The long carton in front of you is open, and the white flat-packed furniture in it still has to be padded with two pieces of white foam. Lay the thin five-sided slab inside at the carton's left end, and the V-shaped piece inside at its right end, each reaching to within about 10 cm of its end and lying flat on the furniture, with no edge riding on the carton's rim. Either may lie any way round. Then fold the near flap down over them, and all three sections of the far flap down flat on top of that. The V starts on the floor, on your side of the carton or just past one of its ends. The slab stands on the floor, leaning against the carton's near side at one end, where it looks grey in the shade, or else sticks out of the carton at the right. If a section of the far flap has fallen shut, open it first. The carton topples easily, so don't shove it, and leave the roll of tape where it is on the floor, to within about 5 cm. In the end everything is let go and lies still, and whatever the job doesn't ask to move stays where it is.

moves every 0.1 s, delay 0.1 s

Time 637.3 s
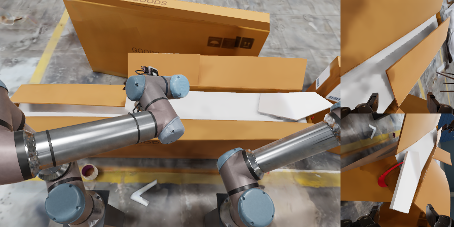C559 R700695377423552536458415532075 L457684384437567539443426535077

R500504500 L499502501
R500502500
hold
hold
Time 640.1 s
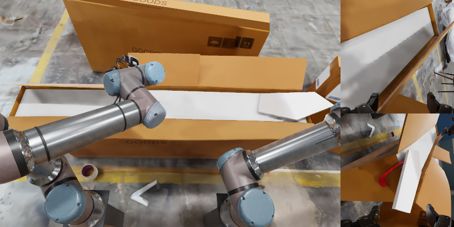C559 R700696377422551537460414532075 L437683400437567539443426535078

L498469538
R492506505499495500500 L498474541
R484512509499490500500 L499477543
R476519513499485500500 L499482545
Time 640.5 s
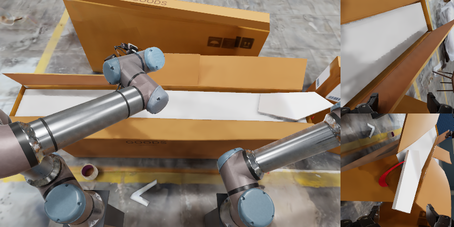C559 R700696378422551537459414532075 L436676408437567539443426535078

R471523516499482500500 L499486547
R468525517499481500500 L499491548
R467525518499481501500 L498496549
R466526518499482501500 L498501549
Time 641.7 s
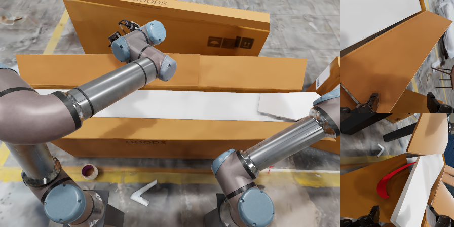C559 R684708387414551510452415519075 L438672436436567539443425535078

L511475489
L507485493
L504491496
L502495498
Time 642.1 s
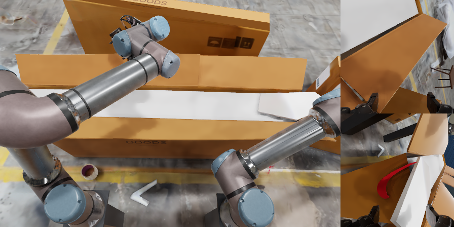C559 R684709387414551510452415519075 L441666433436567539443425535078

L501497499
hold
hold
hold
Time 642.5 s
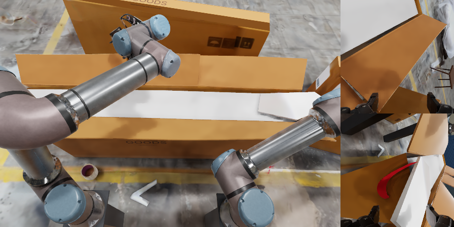C559 R684709387414551510452415519075 L441665433437567539443426535078

hold
hold
R500499500500501500460 L489500490499499496500
R500500500500501500460 L478500478498497492500
R499486500500500500460 L461499459498495486500
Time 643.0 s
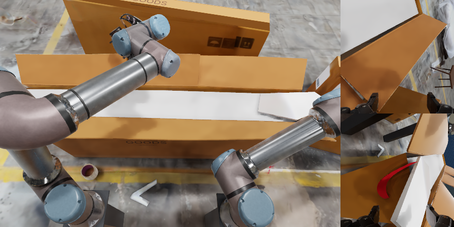C559 R684709387414551510452415519075 L441665433437567539442426535078

R498473501 L448498443497494481500
R495458502500500500460 L438499430497493478485
R493446503500500500460 L432499422498492476485
R490439505500500500464 L430501416498492475468
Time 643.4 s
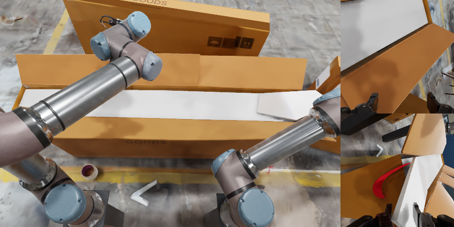C559 R684704387414550510452414520035 L429664421446577534431436534077

R486436506500500500464 L429502413499492474468
R482435506500500500472 L431503410500492474464
R478435506500500499485 L432505409501492474466
R475436505500500499490 L435506406502493475462
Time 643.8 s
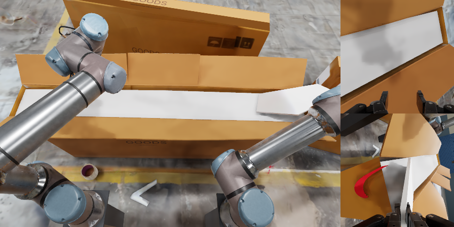C559 R681689388414550510452414520009 L411664401461587530417453529047

R473437504500499499492 L438508405503493476466
R474439501500499500494 L442509403504493477470
R475442498 L445511401505493478473
R481456498 L451512399506492479487
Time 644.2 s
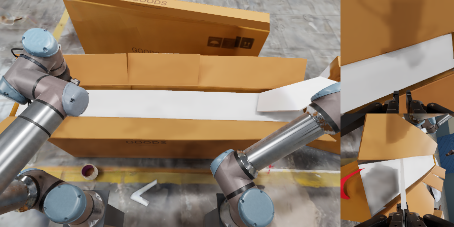C559 R675674389414551510452415520004 L395665379478593529407471524012

R487470498 L455514397506492480490
R492483499 L462516394507492481500
R496491500 L467518393508491483500
R497495501 L475522395509490485500
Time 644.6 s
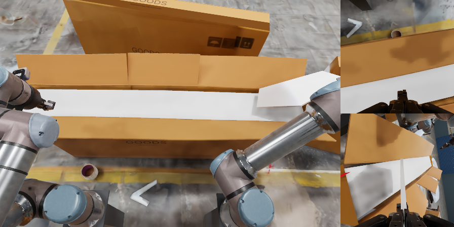C559 R672666389414550510452414520004 L382668355492594533402486516001

R498498501 L482525398510489487500
L489533424509490490500
L494539449507492493500
L497533471504494496500
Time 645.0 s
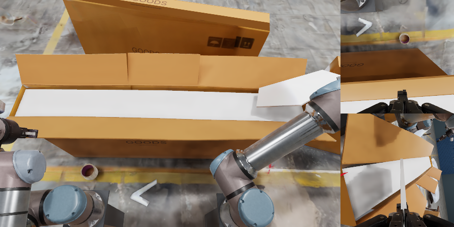C559 R671665389414550510452414520004 L376674332500592539400497507001

L499523486503496497500
L500514493
L500508497
L500504498
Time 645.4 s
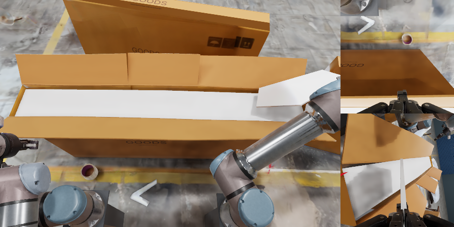C559 R671665389414551510452415519004 L376680327501591542400500503001

L500503499
hold
hold
hold
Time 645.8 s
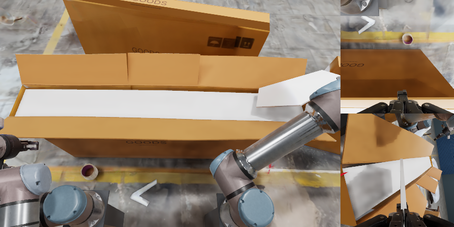C559 R671665389414550510452415519004 L376681327502591542400500503001

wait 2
R486497505500499500497
R472494511499497501497
R447490519498495502497
R425485526497493502497
R408484530496492503497
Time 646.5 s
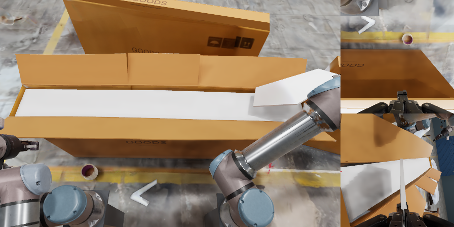C559 R665664391414550508452414519004 L376681326502591542400500503001

R396484531496492503497
R388485530496491502497
R384486528496492502497
R382488525497492501497
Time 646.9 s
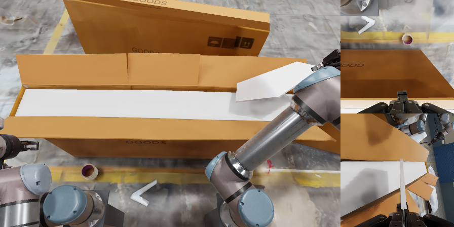C559 R642660399412548500453414519004 L376681326502591542400500503001

R380489523497492501497
R379491520498493501497
R379492517498493500497
R378494514498494500497
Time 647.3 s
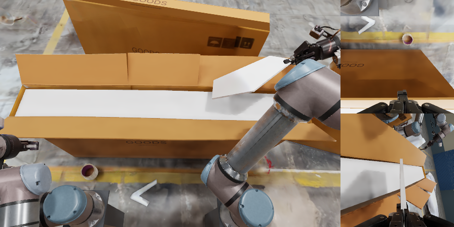C559 R614658406412547493453414518004 L376681327502591542400500503001

R378495512499495500497
R378496509499495500497
R378497507500496500497
R378498504500496499497
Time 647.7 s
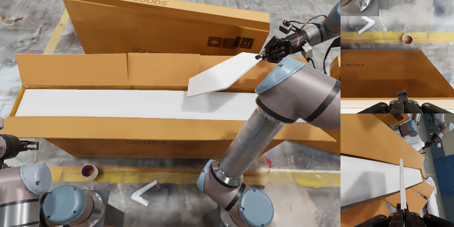C559 R586657410412546489452414517004 L376681327502591542400500503001

R377499501501497499497
R377499499
R377500497
R377500494502498500497
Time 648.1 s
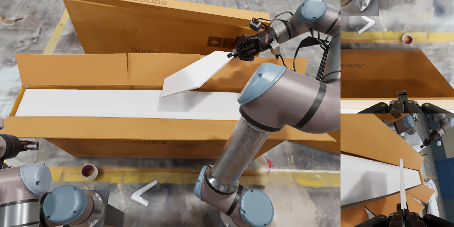C559 R557657412413547487451414516004 L376681327502591542400500503001

R378501492
R378501490
R378501489503499500497
R378501488503499501497
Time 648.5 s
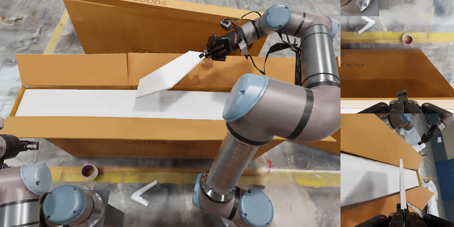C559 R528657412413547486451414514004 L376681327502591542400500503001

R377500488504500501497
R377501486504500502497
R377501485505501502497
R379501483505501503497
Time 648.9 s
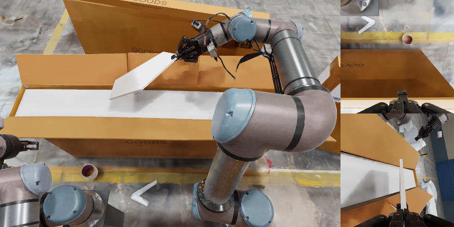C559 R498658411413548487451414511004 L376681327502591542400500503001

R380502482505501503497
R384501480506501503497
R387502479506502504497
R393504478506502504497
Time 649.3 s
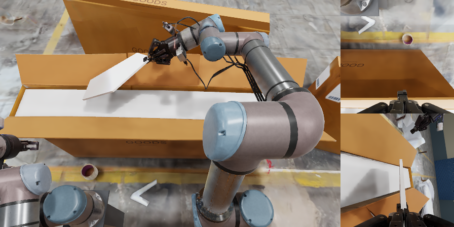C559 R470658409412547491452412508004 L376681327502591542400500503001

R398504476507503504497
R403507474507504505497
R406510473507505505497
R409513472508507505497
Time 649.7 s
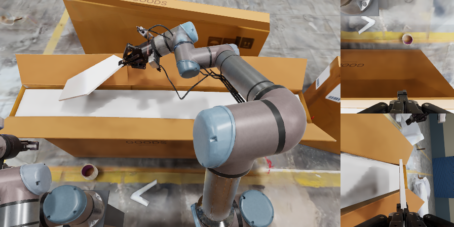C559 R445660405411545496455411504004 L376681327502591542400500503001

R410516472508509506497
R413517471509511507497
R415518471510512509497
R430524474509510509497
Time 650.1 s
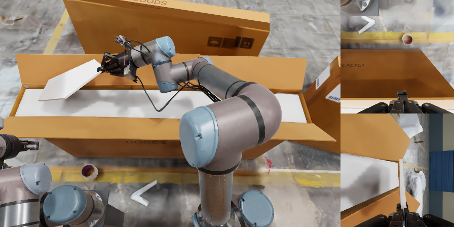C559 R423664399409541505459409500004 L376681327502591542400500503001

R445529478507509508497
R464524484505506506497
R479517490503503504497
R489511494501502502497
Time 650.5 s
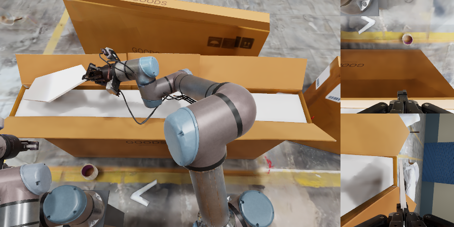C559 R409669395407535515464407497004 L376681327502591542400500503001

R495506496
R497503498
R498502498
hold
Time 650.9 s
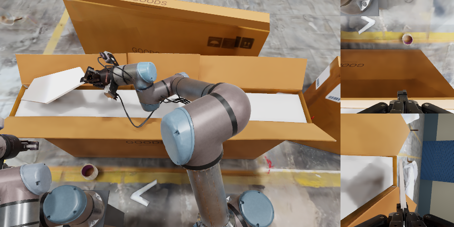C559 R407671394407534516465406497004 L376681327502591542400500503001

hold
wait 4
R498511500495501501497
R495522500490503501497
R494535500487504502497
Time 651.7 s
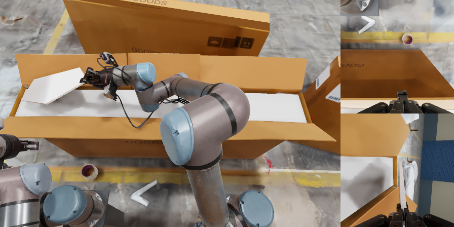C559 R407672394407534516465406498004 L376681327502591542400500503001

R493544499486504502497
R494542500490503501497
R496538500493502500497
R500535500497499497515
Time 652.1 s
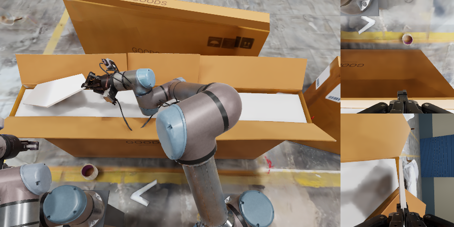C559 R405681394407534515467406509004 L376681327502591542400500503001

R503533500500496494515
R505533501501493492534
R507534501502491490534
R509535503502491490527
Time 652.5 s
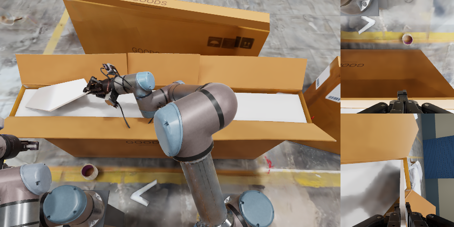C559 R405690393408538512463408509015 L376681327502591542400500503001

R510534504502491490519
R510534505502491491509
R511534505502492492500
R515528509502493493500
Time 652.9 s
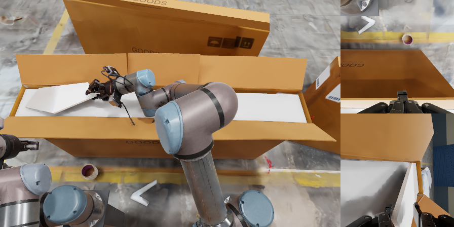C559 R408698394411545506455411505038 L376681327502591542400500503001

R519522513502495495500
R525512517501497497500
R531504519
R535488516
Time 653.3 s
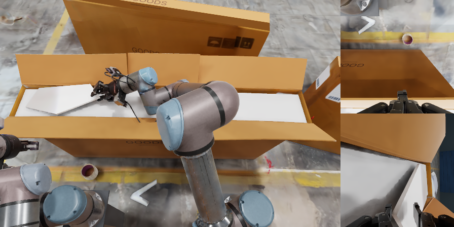C559 R412704396413550502450413502038 L376681327502591542400500503001

R538472512
R534460507
R529452503
R520461501
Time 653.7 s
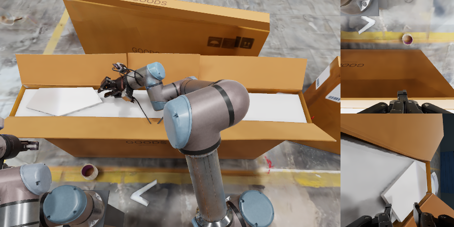C559 R420699399413550502450413502038 L376681327502591542400500503001

R512472500
R507483500
R504491500
R502495501
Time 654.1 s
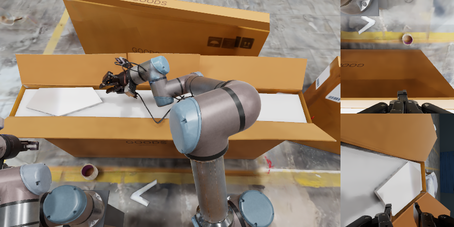C559 R424692399413550502450413502038 L376681327502591542400500503001

R501497501
R501498501
hold
hold
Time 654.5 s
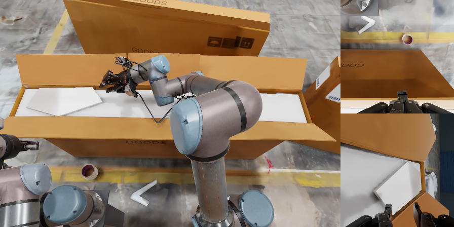C559 R424691399413550502450413502038 L376681327502591542400500503001

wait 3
R505486496
R510471491
R508459468503498497500
R504452445506497495500
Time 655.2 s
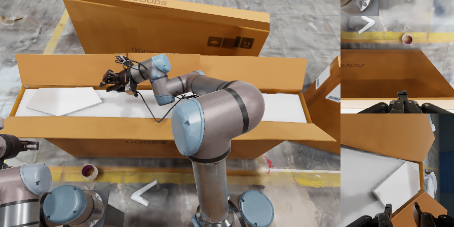C559 R425688398413550502450413501038 L376681327502591542400500503001

R499452423509496493507
R494454406511496492507
R495456398512497492510
R496457393513498492510
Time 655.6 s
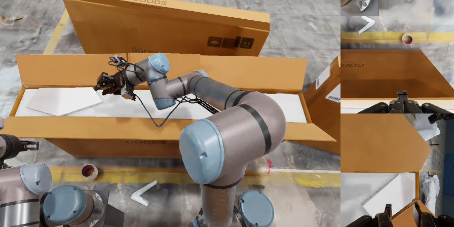C559 R425676382416554503446416495040 L376681327502591542400500503001

R499460391513499493508
R502462389514499494506
R506473387513498495507
R509482385513498495505
